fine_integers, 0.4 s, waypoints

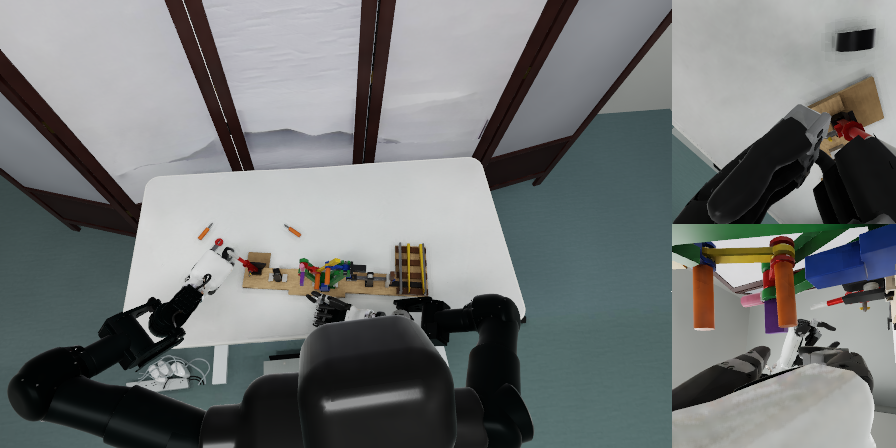R 335 62 97, 58 69 43, 3 51 -86, 23, tips -18 140 185, -14 180 189, -25 143 149, -46 148 144, -68 151 138. L 388 297 115, 2 -10 -100, 84 -54 7, 24, tips 44 118 189, 45 182 194, 49 130 149, 69 135 140, 89 138 130. Camera -7 12 1143, 47 -3 -88, -7 -100 0
33550,6166,9738,-9958,5444,-3507,2328,-1802,14043,18512,-1359,17983,18870,-2504,14270,14938,-4636,14761,14362,-6770,15080,13823,38828,29724,11479,26744,14557,-390,2377,4436,11823,18928,4500,18248,19437,4940,13036,14855,6941,13454,14033,8942,13796,12951

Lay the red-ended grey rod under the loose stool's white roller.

33540,6169,9731,-9961,5443,-3504,2749,-1799,14112,18480,-1361,17941,18868,-2499,14271,14929,-4636,14761,14362,-6770,15080,13823,40841,34673,9489,22577,19812,-651,2047,4437,11838,18926,4496,18274,19435,4940,13036,14854,6940,13454,14033,8942,13796,12951
